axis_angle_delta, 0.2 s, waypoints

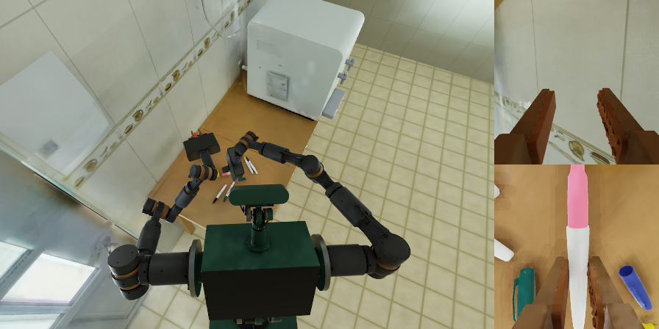R 500 87 38, 13 16 -98, 95 25 17, 10. L 603 243 249, 92 32 -23, -33 94 -1, 25. Camera -119 46 1204, 49 -3 -87, -5 -100 1

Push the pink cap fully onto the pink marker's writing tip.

right position: 0.1 0.0 0.0; rotation: 0.13 0.16 -0.98 25.6; gripper: 0.0
left position: 0.1 0.3 -0.5; rotation: 0.42 0.83 0.36 0.7; gripper: 2.6
